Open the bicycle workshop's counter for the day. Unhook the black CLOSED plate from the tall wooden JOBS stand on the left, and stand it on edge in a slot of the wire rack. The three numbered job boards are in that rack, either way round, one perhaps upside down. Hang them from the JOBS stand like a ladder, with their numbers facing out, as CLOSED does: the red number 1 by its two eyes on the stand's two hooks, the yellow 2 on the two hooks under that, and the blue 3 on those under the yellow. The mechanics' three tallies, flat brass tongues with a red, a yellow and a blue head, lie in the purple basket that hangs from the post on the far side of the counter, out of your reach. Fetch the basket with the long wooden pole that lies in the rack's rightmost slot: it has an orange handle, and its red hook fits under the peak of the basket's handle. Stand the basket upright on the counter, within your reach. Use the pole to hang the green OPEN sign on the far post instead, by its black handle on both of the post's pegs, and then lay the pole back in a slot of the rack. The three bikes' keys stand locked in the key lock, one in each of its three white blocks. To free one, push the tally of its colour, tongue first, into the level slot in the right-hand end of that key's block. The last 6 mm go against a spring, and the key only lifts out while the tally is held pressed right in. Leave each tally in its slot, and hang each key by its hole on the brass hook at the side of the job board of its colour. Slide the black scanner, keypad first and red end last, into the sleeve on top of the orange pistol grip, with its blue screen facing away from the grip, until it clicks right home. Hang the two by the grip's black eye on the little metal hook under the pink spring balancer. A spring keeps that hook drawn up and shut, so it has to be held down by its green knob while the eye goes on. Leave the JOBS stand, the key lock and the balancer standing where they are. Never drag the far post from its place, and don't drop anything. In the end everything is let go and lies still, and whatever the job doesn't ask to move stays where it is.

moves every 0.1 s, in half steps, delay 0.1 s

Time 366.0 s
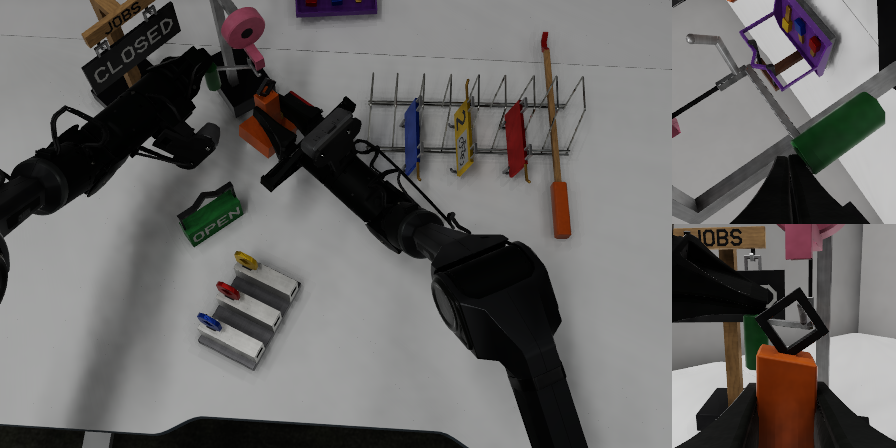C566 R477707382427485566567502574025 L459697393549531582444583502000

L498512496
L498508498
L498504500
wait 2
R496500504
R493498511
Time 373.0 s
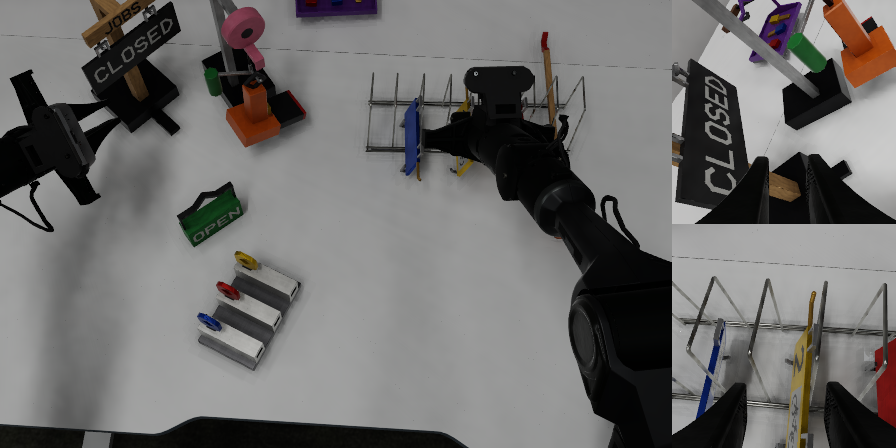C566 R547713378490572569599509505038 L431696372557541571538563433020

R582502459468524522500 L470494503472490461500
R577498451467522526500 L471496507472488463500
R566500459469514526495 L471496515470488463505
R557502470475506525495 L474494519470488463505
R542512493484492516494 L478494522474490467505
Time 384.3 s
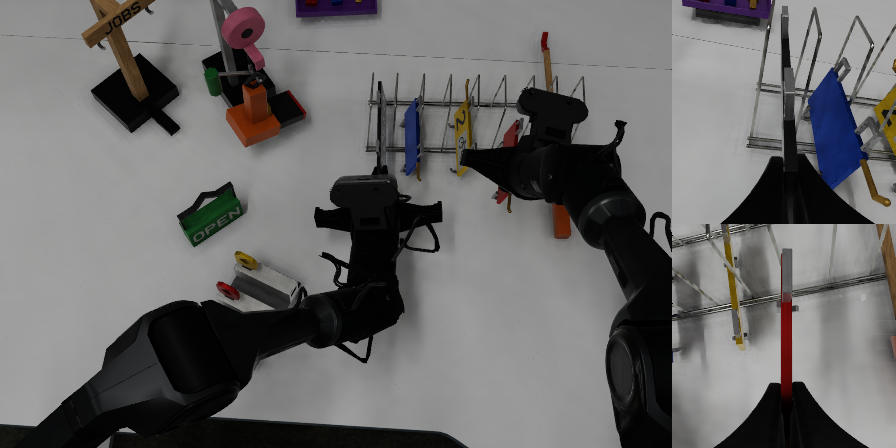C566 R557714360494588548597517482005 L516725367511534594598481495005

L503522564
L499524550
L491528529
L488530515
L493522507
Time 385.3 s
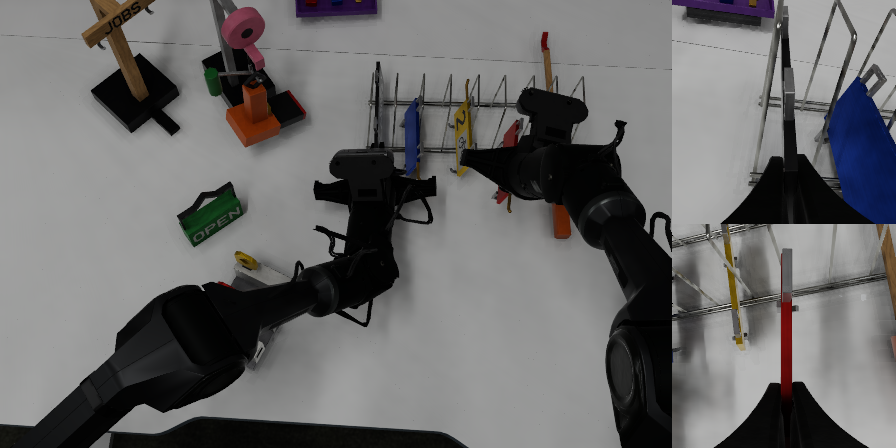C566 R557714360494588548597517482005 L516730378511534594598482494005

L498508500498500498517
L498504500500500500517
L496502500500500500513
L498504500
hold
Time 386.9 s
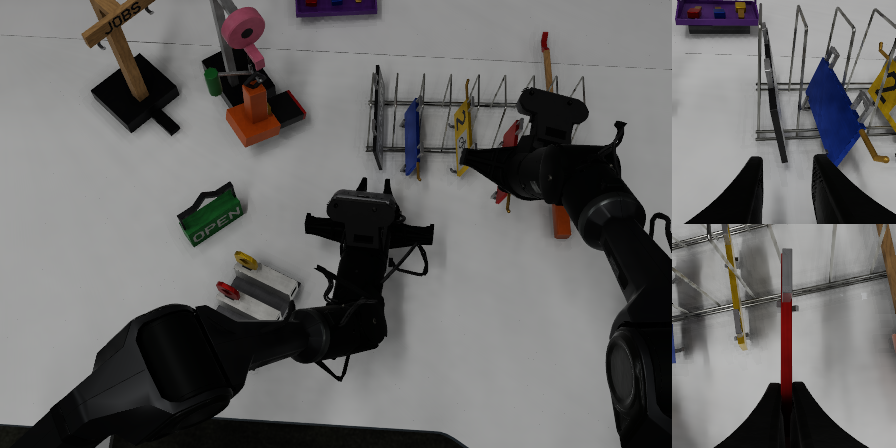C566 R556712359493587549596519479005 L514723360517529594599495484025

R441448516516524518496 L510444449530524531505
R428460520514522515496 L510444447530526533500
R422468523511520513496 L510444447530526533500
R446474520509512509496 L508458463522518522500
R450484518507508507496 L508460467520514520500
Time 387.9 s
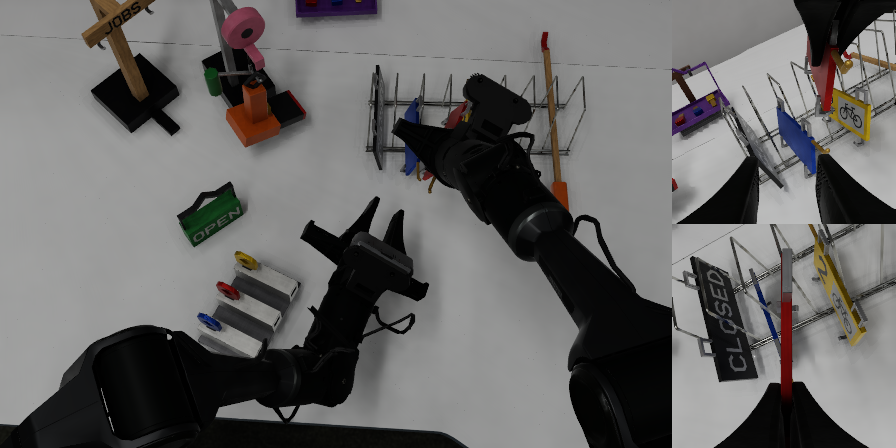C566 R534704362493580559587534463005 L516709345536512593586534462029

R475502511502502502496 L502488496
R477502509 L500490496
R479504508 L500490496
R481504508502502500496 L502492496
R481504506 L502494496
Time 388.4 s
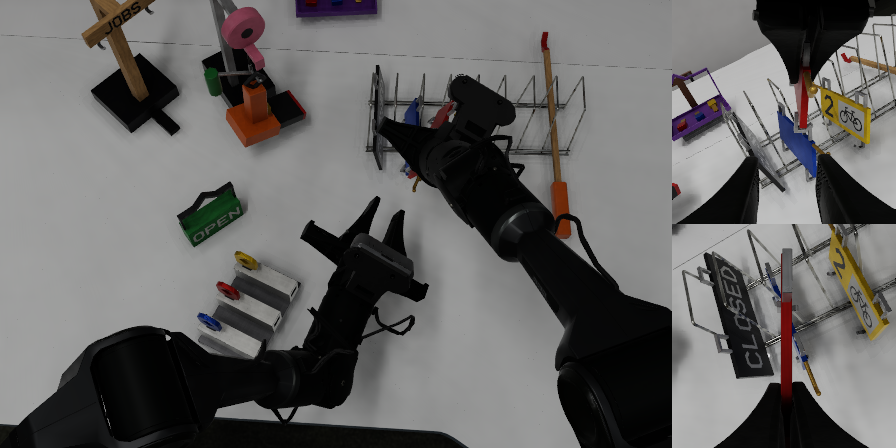C566 R530704363493579560586535463005 L516708345536511593586535462029

R483504506500504500496 L502496498
R487502507
R495502507
R500504504
R502504504
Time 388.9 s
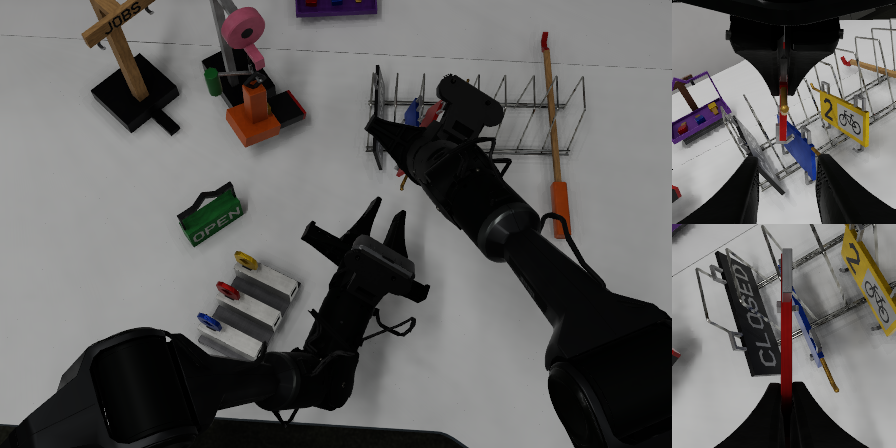C566 R527704363493579561585537462005 L517707344537510593586535462029

R502504502
R502504502
R502504502
hold
hold
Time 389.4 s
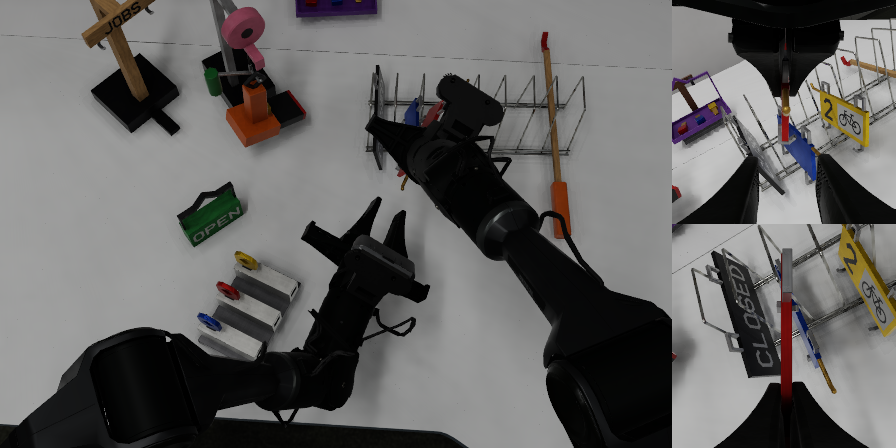C566 R527704363494579561585536461005 L517707344537510593586536462029

hold
hold
L507502525
L516504551
L525506568
L526514576
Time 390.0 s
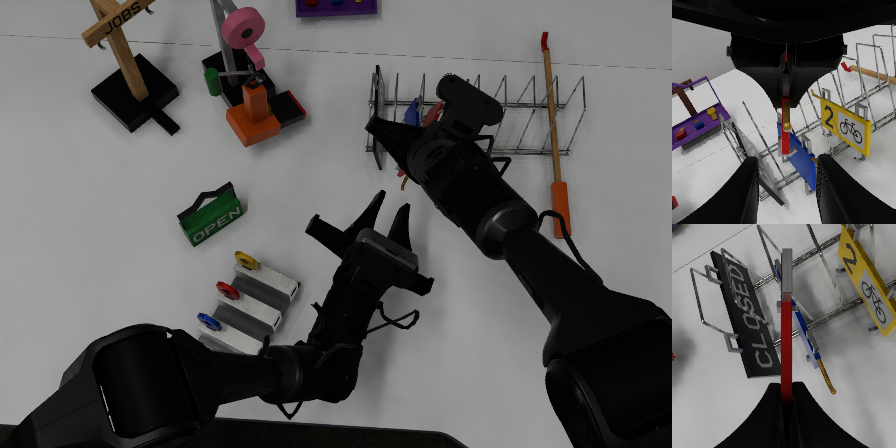C566 R527704364494579561585536461005 L518706348537509593586535463029

L528516569496502502493
L527516565496502502493
L519514542498502502495
L510514521
L505512508
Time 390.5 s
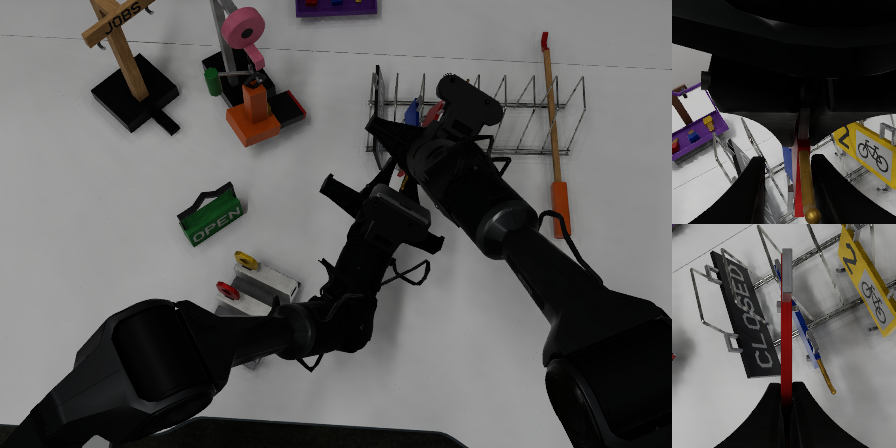C566 R527704364494579561585536461005 L522708360536509593586535463022

L505510506
L505508506498500500477
L505508506498500500477
L503508506498500500490
L500508504498500500495
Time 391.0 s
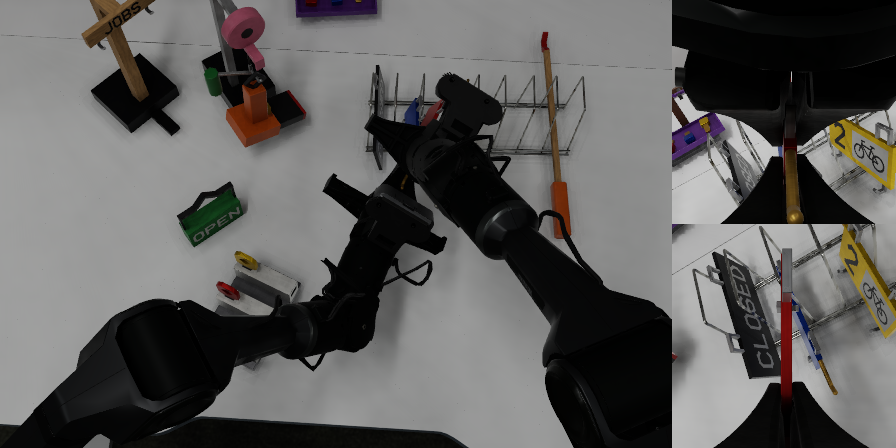C566 R527704364494579561585536462005 L523708360537509592586535462005

L500506502498500500495
L498506502498500500495
R500500498500500502524 L498506502
R500500498500500502524 L498506502
R498500498500500500517
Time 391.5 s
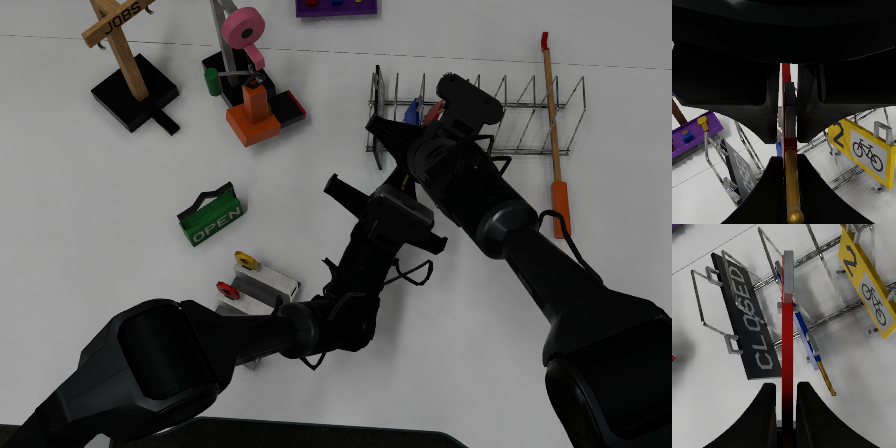C566 R527704364494579561585536461018 L523710360537511592585535462005

L500490500
L500482500
L500482500
L500484500
R504478481500500500509 L500486500
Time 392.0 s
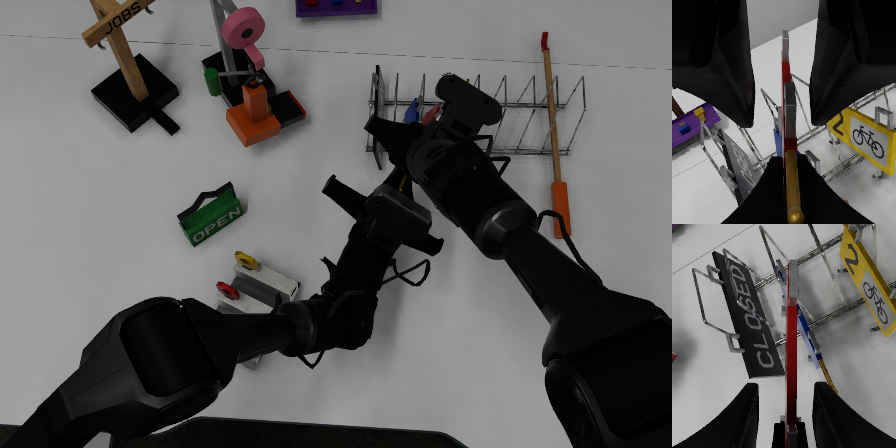C566 R527704364494579561585536461027 L523711361537512592585536461005

R506454461500498500509 L500486498
R506438447500498500505 L500492498
R511448453496498498500 L480500486498504496495
R516468464494498497500 L457512473491510495495
R529506485485494492500 L434514471489512493495
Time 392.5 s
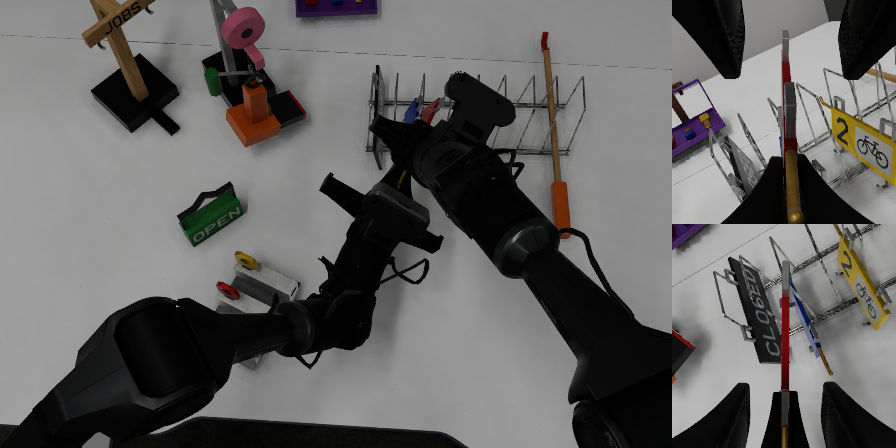C566 R528694358493578562585537463036 L521709360538511592586534461005

R540534500480490486500 L423510476489512493495
R550550515476484486500 L416500487491510493495
R553560524477482488500 L415494491493508495495
R551564529477480490500 L417490495493508495495
R549566529479480492500 L417490495493508495495
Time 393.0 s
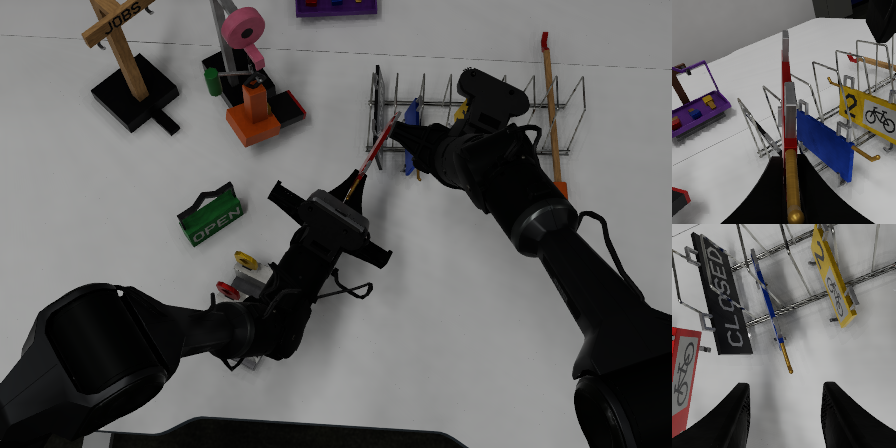C566 R535701359494586551591526467036 L506708356545514588584527453005

R548564531481478496500 L417488497494508497495
R548564531482478498500 L417488499494508497495
R546562531484474502494 L418488501492508497495
R544562531485472506494 L418490501492508497495
R540556532487466509494 L418490501492508497495
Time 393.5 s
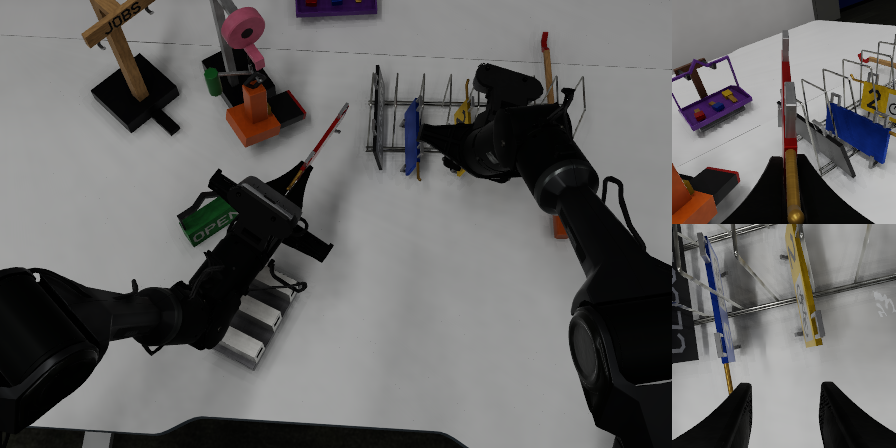C566 R544713365489591539596521479033 L489703356550515585583522448005

R536550532489460513500 L420492503492506499495
R522532520493472511500 L420492505492506499495
R511516509497484506500 L420494507490508499495
R504506502498496504500 L418498507488508499495
L420500509488508499495
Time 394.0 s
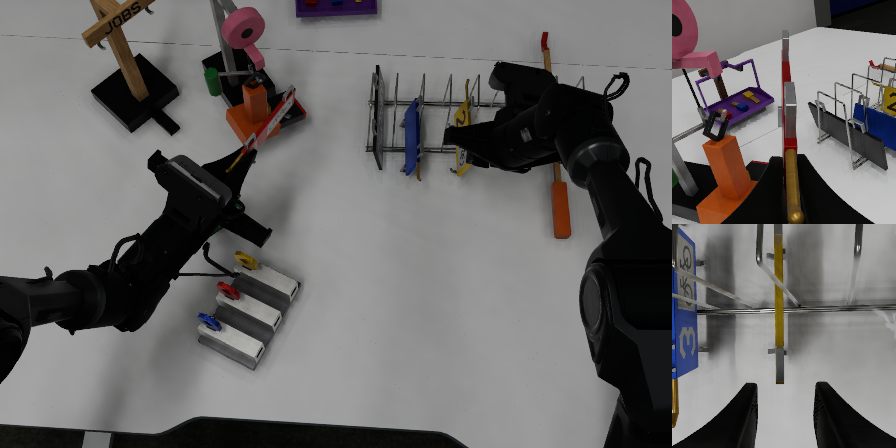C566 R550721369477592531597525495028 L473697359554515583581518444005

L421500511488508499495
L421500513488508499495
L421502515486508500495
L424502518486508500495
L427500528488508497495
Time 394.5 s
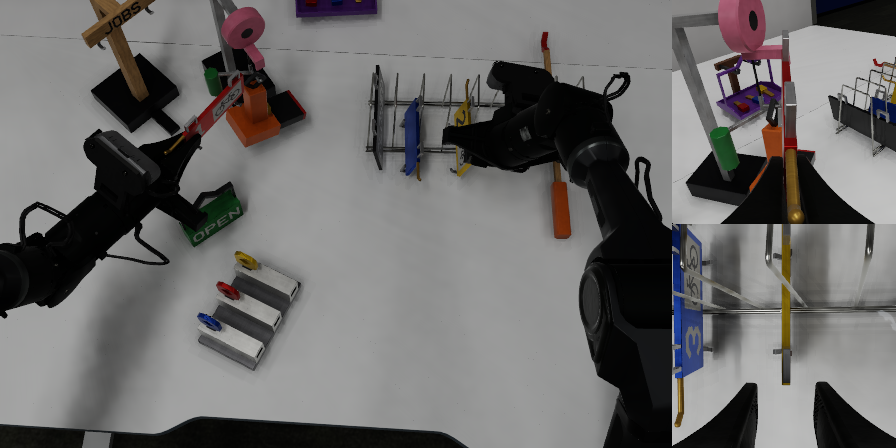C566 R549721369476592531596526496028 L457693362559517579578513439005

L427496534490508497495
L430500542490508497495
L433508548487508495495
L444518556485508494495
L454522559485508494495
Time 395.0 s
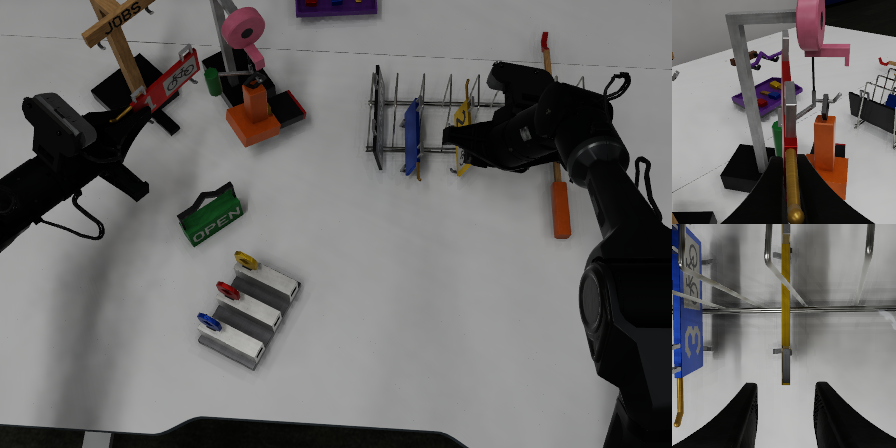C566 R549721369476592531596527496028 L442690371564519575575509434005

L471522543489506495495
L482526540491506495495
L488526540491504495495
L488526541491502495495
L489522527493500495495
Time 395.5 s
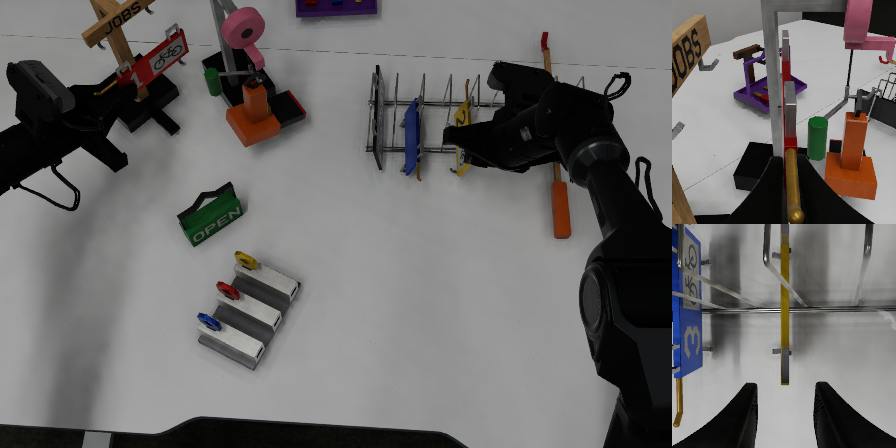C566 R549721369476592531596527496028 L438693380568521570571504430005

L484518522494498497495
L482516520
L480514520
L480514520
L480514518
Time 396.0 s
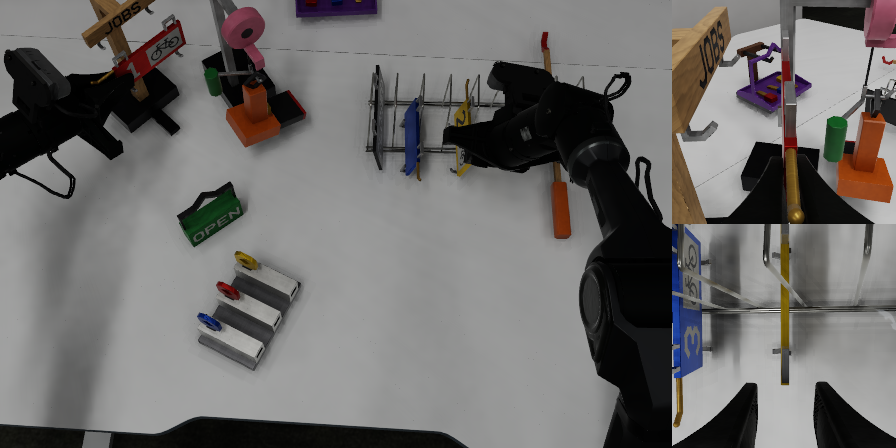C566 R549721369476592531596527496028 L436694384569521569570502429005

L480514518
L480514518
L485514514
L489514509
L492512505
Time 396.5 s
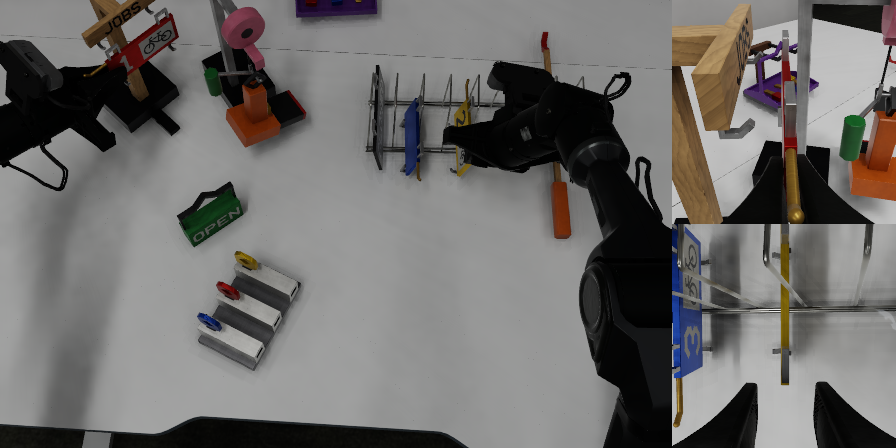C566 R549721369476592531596527496028 L434694386569521569570502429005

L492512505
L492512505
L492512505
L492510505
L494506505
L496502502
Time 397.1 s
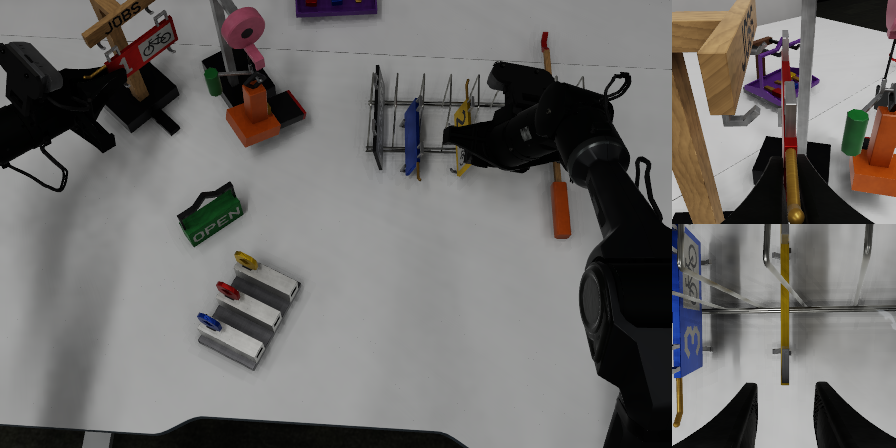C566 R549721369476592531596527496028 L433696387569522569571500429005

hold
hold
R491524509 L491496507
R482550518 L483494512502500498495
R479564524502498500491 L487494509
R477566527502498500491 L494498503
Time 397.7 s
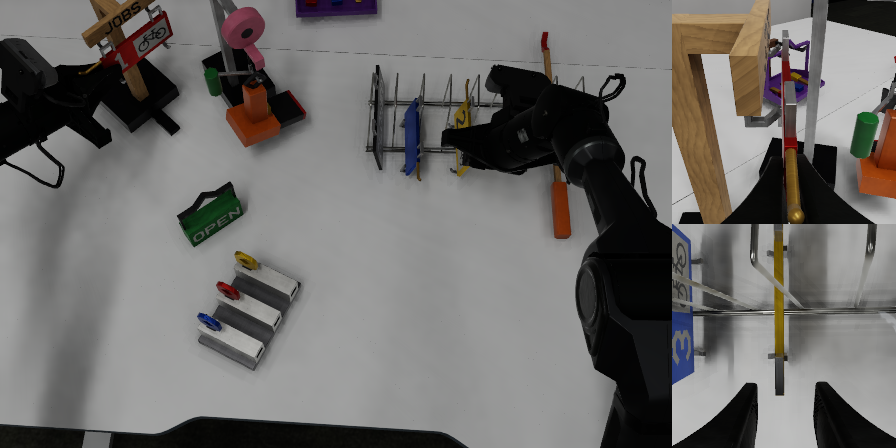C566 R549726370476592529596527495026 L431695388568521570572500430005

R480540520
R485514514
R489498509
R491494509
R491494509506498499480 L498504502
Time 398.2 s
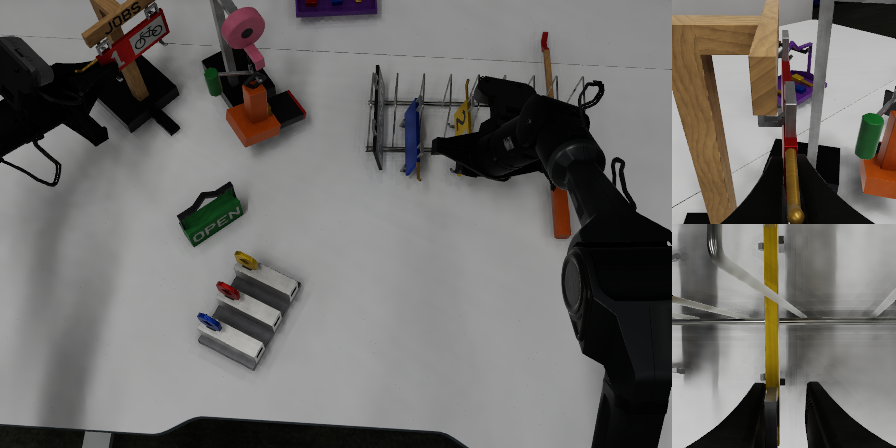C566 R548733372476593528596527495020 L431695389568520570572500430005

R491494509504498500480 L491508509
R495496507504500500493 L491510509
R508498503 L491512507
R510500503 L496508502
R506500499 L500504500
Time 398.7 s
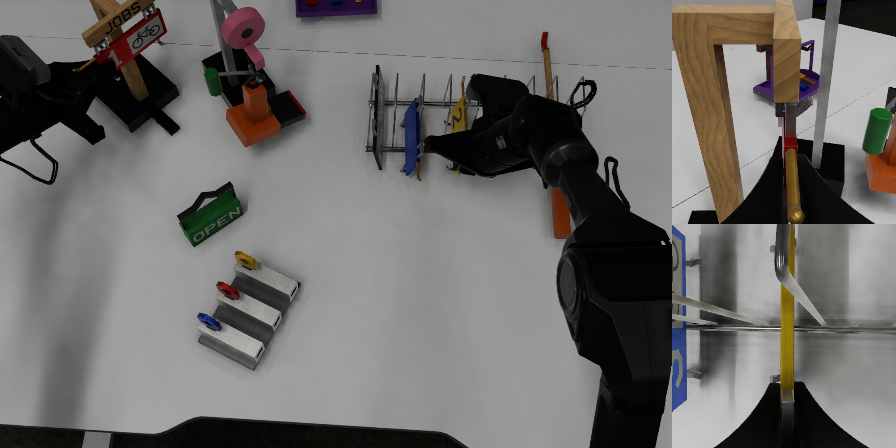C566 R545733373475592530596527497005 L429696390569520570571500430005

R495482494498500486496
R487464489497500474496
R483458476499500476496
R482454466500498482496
R484460443501498492496
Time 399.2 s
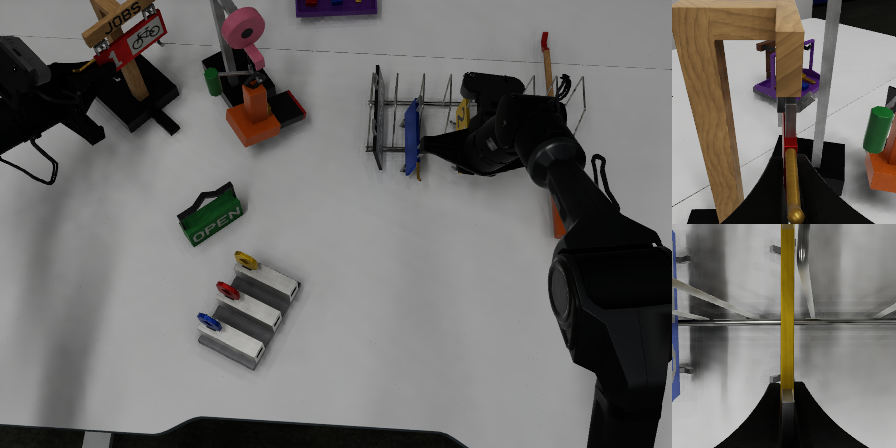C566 R545729372486594530599516496005 L429697390569521570571499430005

R488470427
R492482445
R491482451
R489480455
R489480451
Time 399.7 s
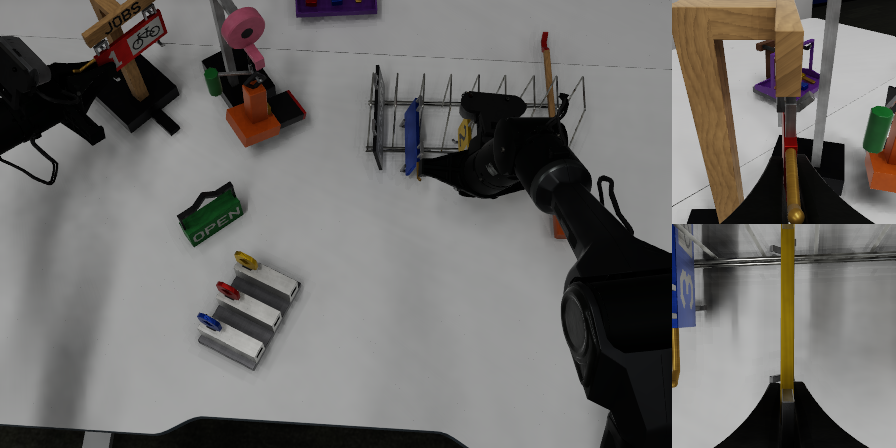C566 R545725360488595529599514495005 L429697390569521569571499430005

R488484467
R489486473
R491488475
R491488473
R491490475
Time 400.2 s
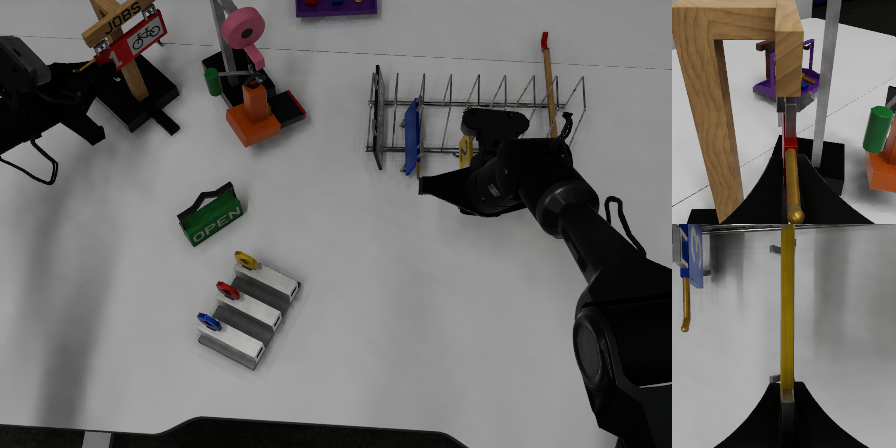C566 R544722353488595530599514496005 L429697390569521569571499430005

R490490479
R490490481
R492490481
R492490481
R493492487
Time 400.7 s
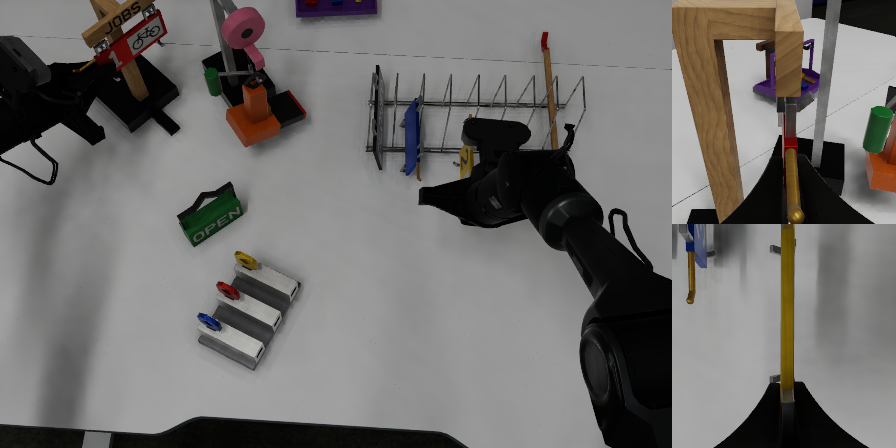C566 R544721349488595530599514496005 L429697390569521569571499430005

R491494493
R491496495
R494496497
R494496497
R494496497
R494496497
R496498498
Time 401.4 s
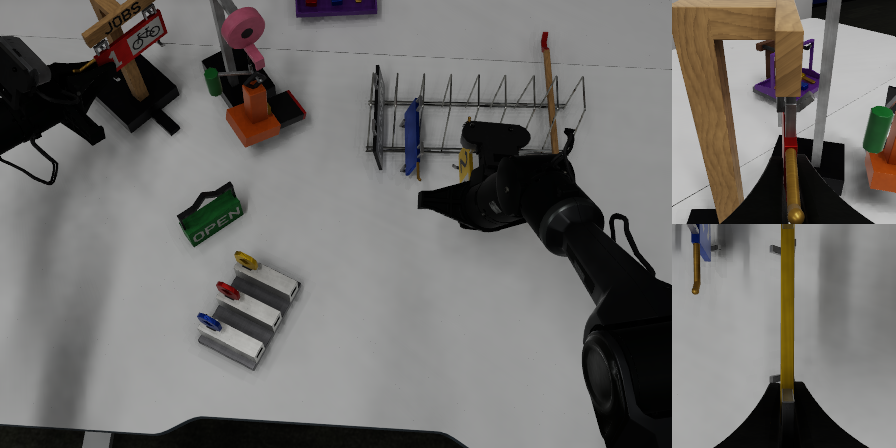C566 R543720348488595530599514496005 L429697390569521569571499430005

hold
hold
hold
R487482495506486495496 L500500500500500500523
R475464489511470493496 L500500500500500500523
R461452490515460490496 L500500500500500500517
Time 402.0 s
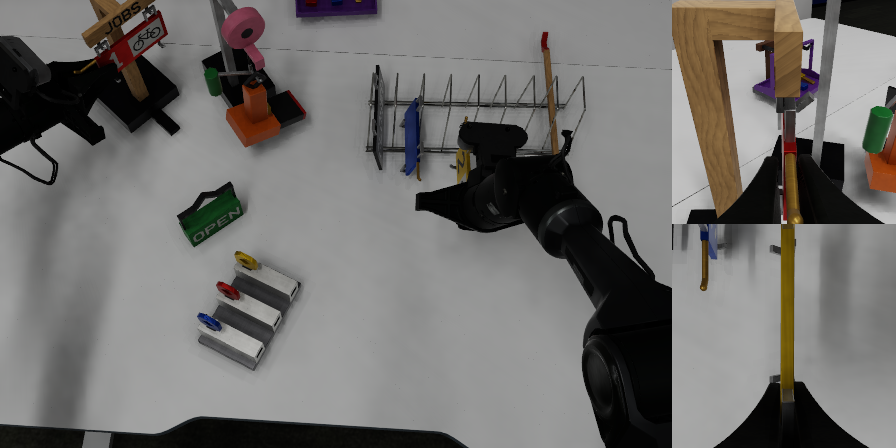C566 R542719347488594531599513500005 L429697390569520569571499429017

R455452495517454490496
R452458501517454488496
R452464505519454488496
R447470512519454488496 L478504482500498502509
R446470520521454490496 L457506460500500502509
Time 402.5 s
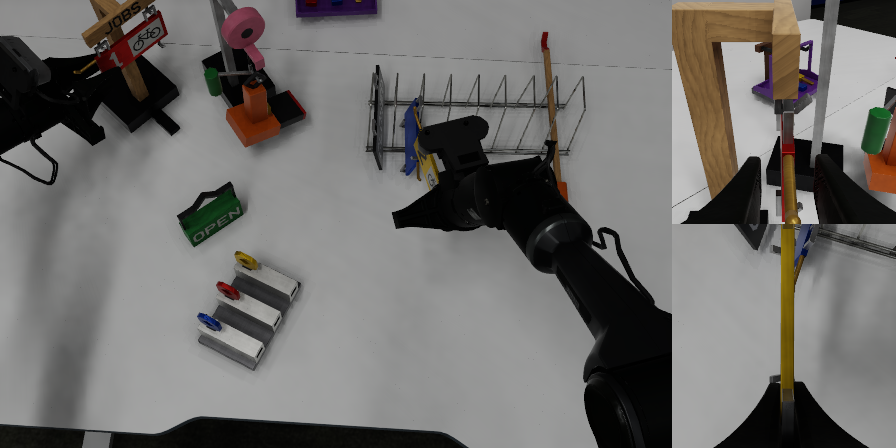C566 R532710346484591537595505531005 L429696390569520569571500429028

R443472526521454490496 L446508446500500502512
R439472533521454490496 L445508440498502502508
R436476537521454492496 L472514449503506506505
R432486538519454492496 L497520458507512509500
R432492538519456492496 L531518456514520517500
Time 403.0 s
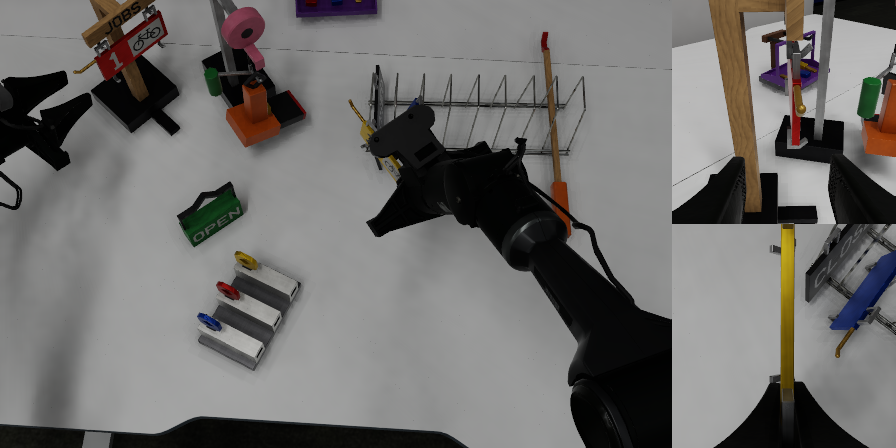C566 R521705350477587543580491560005 L419698381569521570571503429042

R430494540519456490496 L557516452519528524500
R428496542519456490496 L568506442521530526500
R428496542519456492496 L573494436523530528500
R428498542519456492496 L571486432523530528494
R428500542519454492496 L567484430521530528494
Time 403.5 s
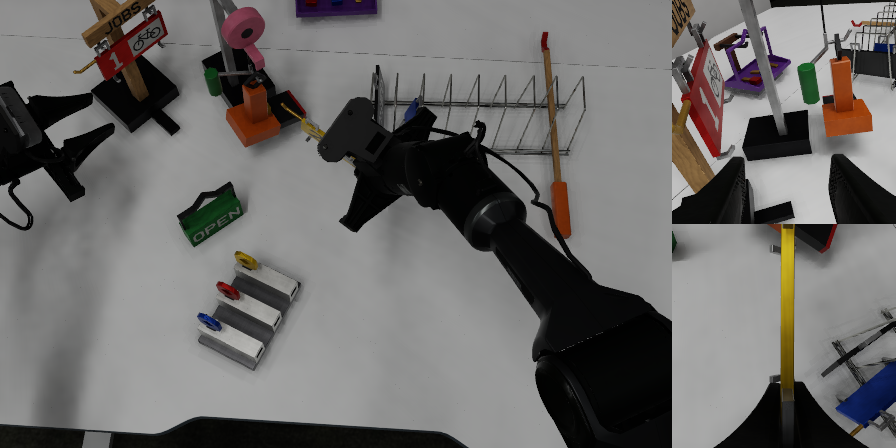C566 R508705357469584545556478580005 L429698372576523560555524420041

R428500542519454492496 L563488431521530528494
R428500540519456492496 L561494431521530528500
R429500536517456492496 L552510442521530530500
R429502532517456490496 L545526451522528532500
R430504526515454490496 L527526469513518523500
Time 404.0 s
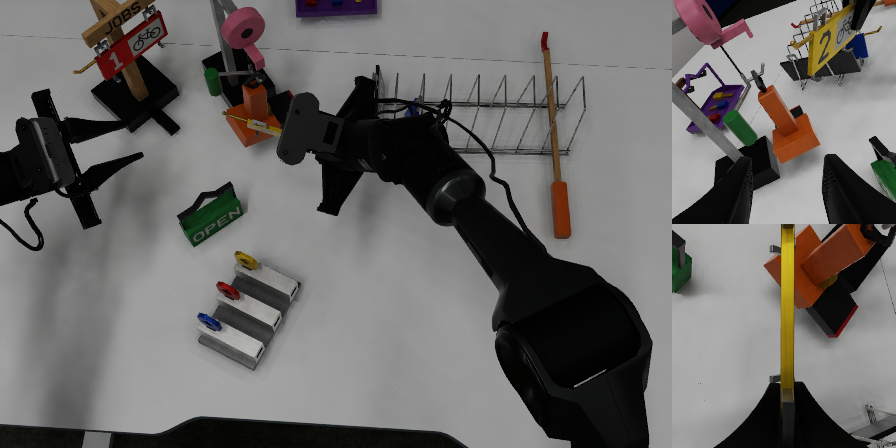C566 R494705365460580545527463589005 L441695361583529547531548418035

R434504521515456490496 L514520480505508511500
R453504513509468493496 L505514489
R459502509508472495496 L503510492
R463500508508474495496 L503508494
R461500508508474497496 L503508494
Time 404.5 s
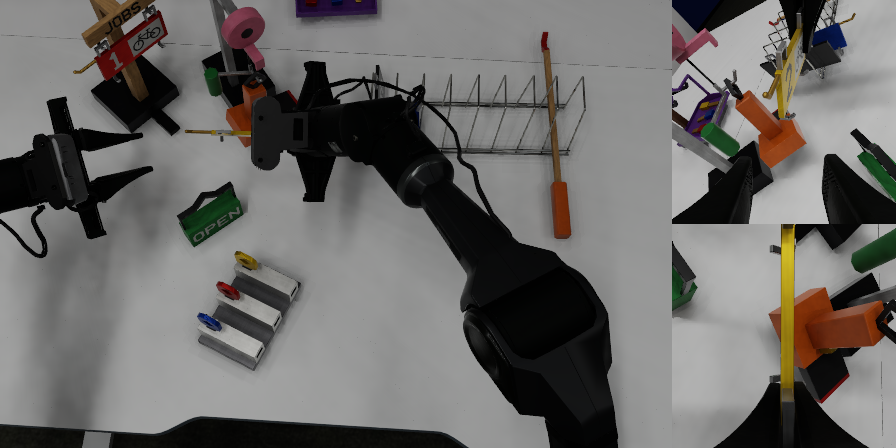C566 R484706369454578542501453588005 L443697358584532544522554419035

R468502503504480498496 L502506496
R472502501502482498496 L502504498
R476500499502484498496
R476498499504484498496
R476498499504484500496
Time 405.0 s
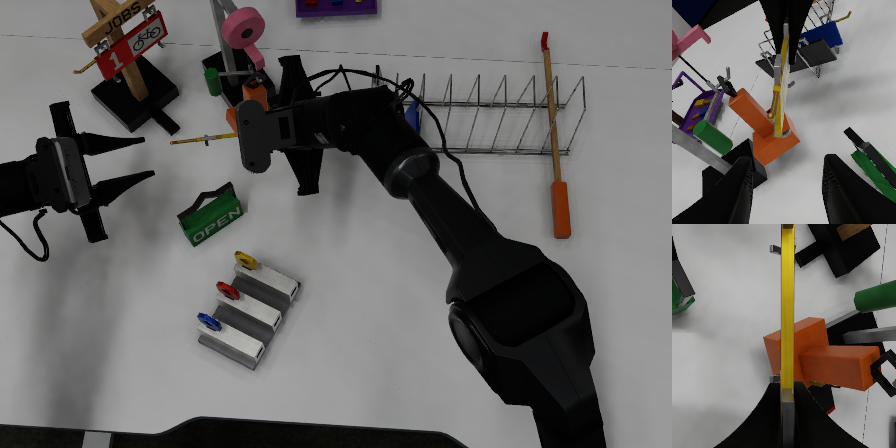C566 R479705371451578540487449585005 L443698357584533544522553418035

R474500501504484500496
R476500501502486500496
R482502498500490500496
R487502495498494500496
R492502497
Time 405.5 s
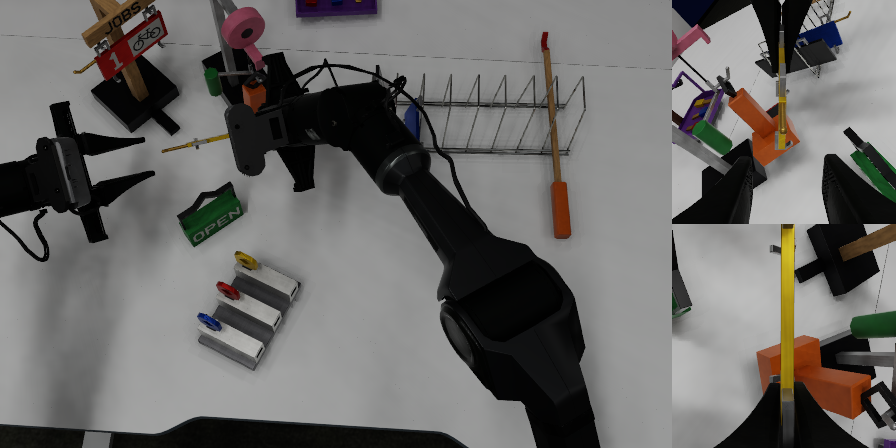C566 R476705371449577538479446581005 L443698357584533544522553418035

R494502497
R494502497
R494502499
R496502498
hold
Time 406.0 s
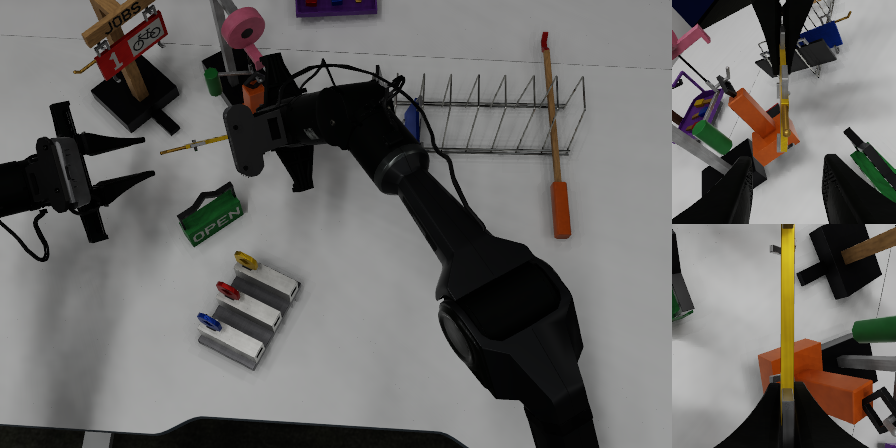C566 R475705371449577537478446581005 L443698357584533544522553418035

hold
hold
hold
hold
L519506510
L540514520
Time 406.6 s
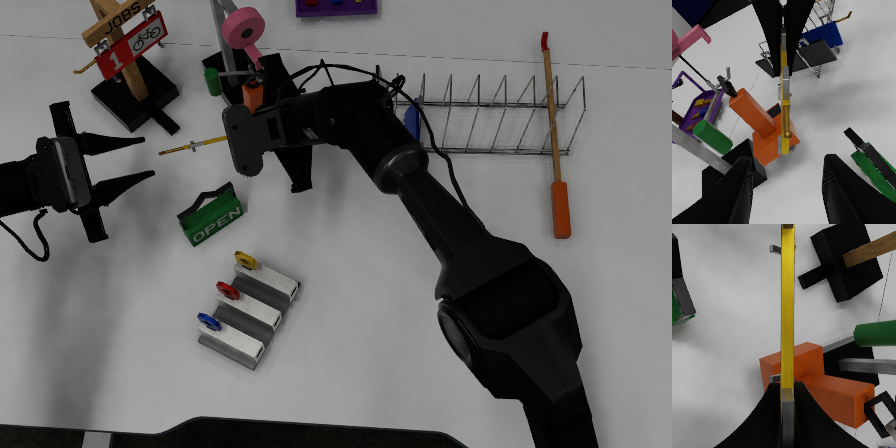C566 R475705371448577537478447582005 L444698357584533544522553418035

L553520528500500500493
L556522534502500500493
L550520537504500500489
L548518537504500500492
L529512527
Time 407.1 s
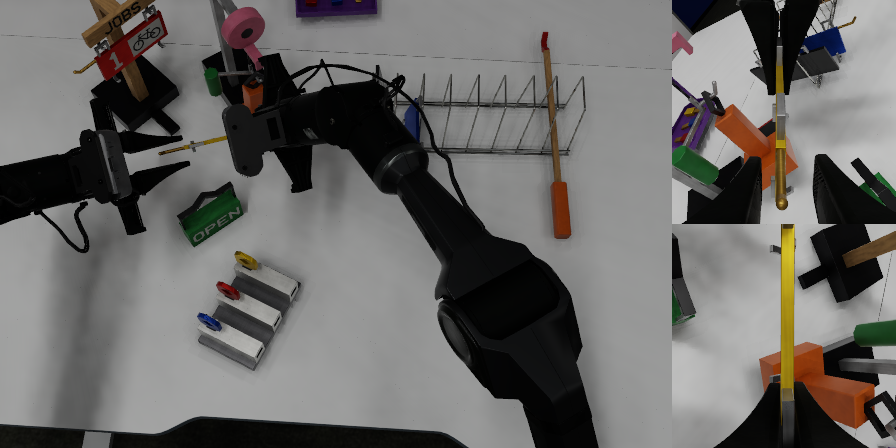C566 R475705371448577537478447582005 L454701361584533543522552417024

L514508517
L501504510
L499502508
L499502508504502502478
L499502508504500502478
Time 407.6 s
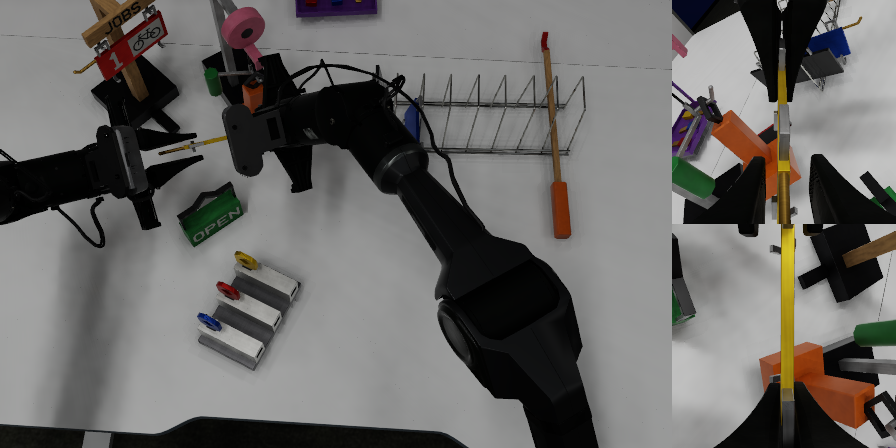C566 R475705371448577537478447582005 L457702363584532543523552418016

L499502506502500502490
L498502502500500502495
L498500502500500502495
L498500502500500502495
R498498500500500502524
R498498498500500502524
R500500498500500500517
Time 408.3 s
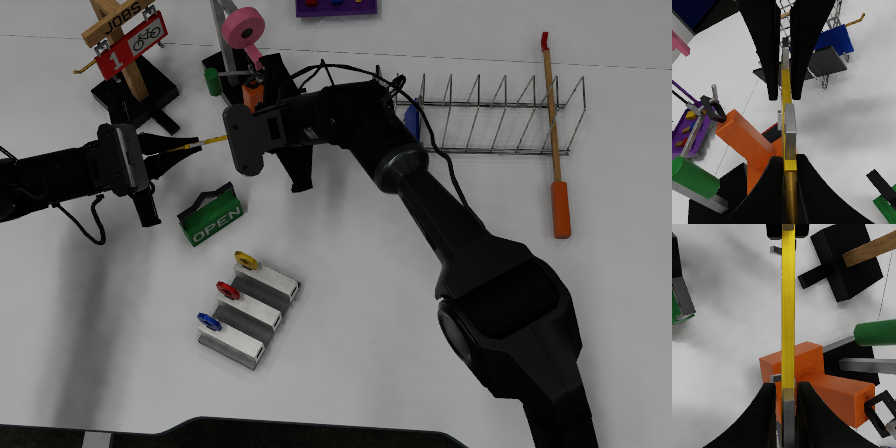C566 R475705371448577537479447582018 L457703364584533544522553418005

L502498498
L504496498
L502496498
L502496498
R519478490500500500509 L502496498
R536456478500500500509 L502496498
R547438471500500500505 L502496498
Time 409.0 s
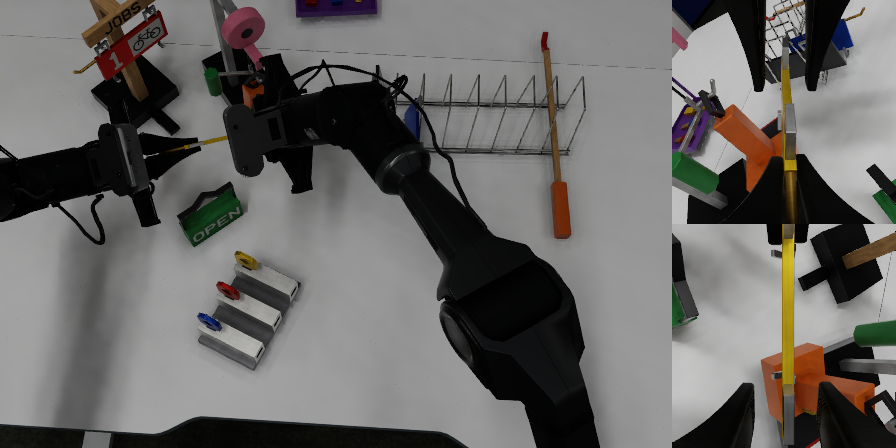C566 R475704369448577536479447582034 L457703364583534544522553418005

R538450480
R536470484494508503500
R534488484488514503500
R541508489481524506500 L486512502493492493495
R544516499477534511500 L470524503486484485495
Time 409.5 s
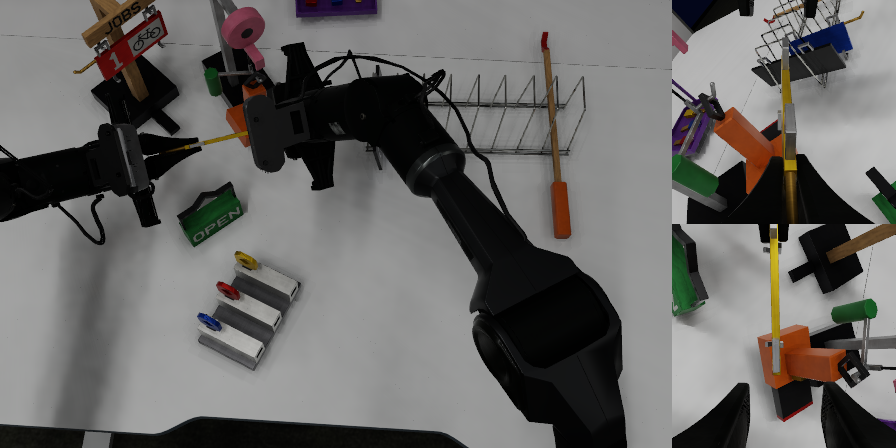C566 R482694366448576539483446583036 L457703364584533544522553418005

R549522505477540513500 L450526505478476480495
R549526509477544513500 L435524509473470477495
R548524513477544513500 L427508514473470477495
R548524513477544513500 L425498516473470475495
R547522511479544514500 L428492524473470475495
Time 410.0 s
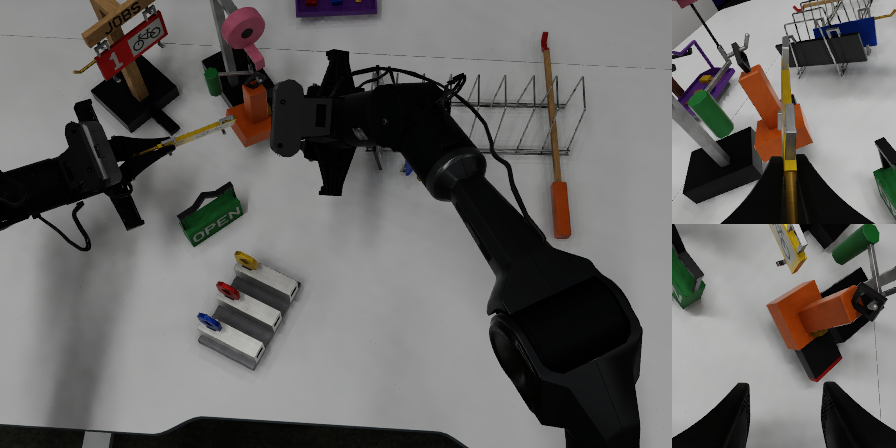C566 R491698367453579540510460591036 L447705366580529552540538417005

R547524511479546514500 L433490527471470475495
R547522511479546514500 L446496536471472475495
R547522511477544513500 L457498547475472477495
R547522511477544513500 L478512557478474478495
R549524511477544513500 L495526561478474480495
